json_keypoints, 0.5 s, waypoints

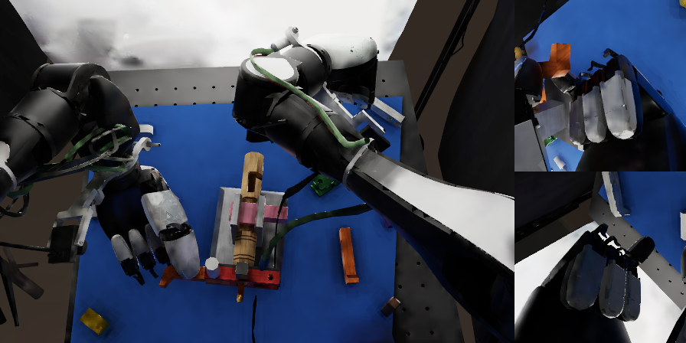R 583 -88 54, 22 26 -94, -77 63 -1, 27, tips 47 100 66, 49 47 72, 27 75 4, 40 74 -11, 54 71 -26. L 349 87 93, -43 -90 -5, 2 5 -100, 11, tips 31 -93 69, 27 -57 71, 13 -73 13, 26 -76 -3, 41 -77 -15. Camera 174 17 684, 46 -1 -89, -2 -100 0
{"right": {"points": [556.2, -119.3, 167.0, 600.9, -102.9, 54.3, 564.6, -73.2, 54.0], "thumb": [46.7, 100.2, 66.0], "index": [49.1, 46.9, 71.6], "middle": [27.2, 74.7, 3.6], "ring": [40.3, 74.4, -10.8], "little": [53.9, 71.1, -25.7]}, "left": {"points": [401.3, 195.2, 98.9, 349.4, 88.1, 77.1, 348.8, 86.5, 108.0], "thumb": [31.1, -92.9, 68.6], "index": [27.4, -57.3, 71.2], "middle": [13.2, -73.0, 13.5], "ring": [26.3, -76.1, -2.6], "little": [41.4, -76.8, -14.6]}}

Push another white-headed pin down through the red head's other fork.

{"right": {"points": [556.3, -116.6, 157.1, 602.6, -101.7, 44.2, 561.0, -68.3, 44.2], "thumb": [46.7, 99.9, 66.0]}, "left": {"points": [401.3, 195.2, 98.9, 349.3, 87.8, 82.5, 348.9, 86.8, 102.5], "thumb": [31.1, -93.1, 68.7]}}
